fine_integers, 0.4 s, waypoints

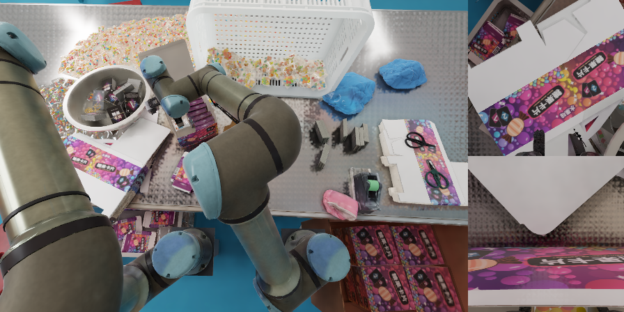R 521 297 43, 0 0 -100, 90 43 0, 42. L 291 575 339, 0 0 -100, 81 59 0, 20. Camera 34 38 852, 37 2 -93, 1 -100 -2
52088,29670,4349,16693,26561,-10,4157,29142,57545,33870,14277,27982,-5,1996

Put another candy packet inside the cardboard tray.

51976,29603,3778,16689,26555,13,5406,29130,57554,33883,14280,27983,-6,1949
